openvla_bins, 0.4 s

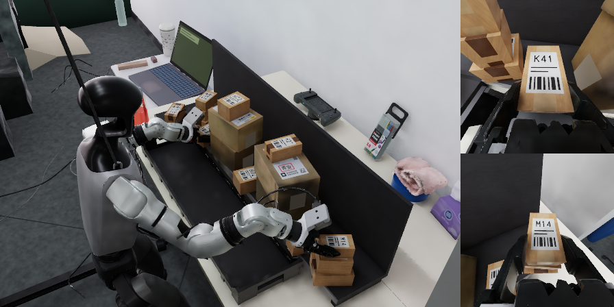R 248 219 1045, 90 34 26, -1 63 -78, 44. L -84 -66 1537, 67 2 74, 64 49 -60, 56. Camera 994, -1 -77 -64

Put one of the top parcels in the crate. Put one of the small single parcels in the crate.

128 113 115 128 128 128 108 128 112 116 128 128 128 142
